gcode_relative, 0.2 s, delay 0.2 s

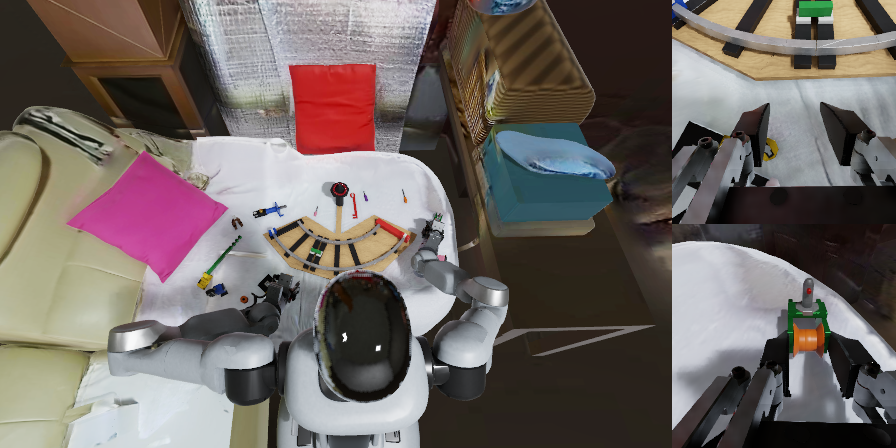R 651 -423 27, 81 -39 -43, -45 -89 -4, 30. L 366 197 104, 66 -22 -72, -34 -94 -3, 44. Camera -80 34 1396, 47 -1 -88, -2 -100 -1

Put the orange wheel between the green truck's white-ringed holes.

T1 G91 G1 X0.0 Y0.0 Z0.0 A0.1 B0.0 C-0.1 S0.1
T2 G91 G1 X-7.8 Y20.9 Z-4.3 A-0.8 B-0.7 C8.1 S44.4
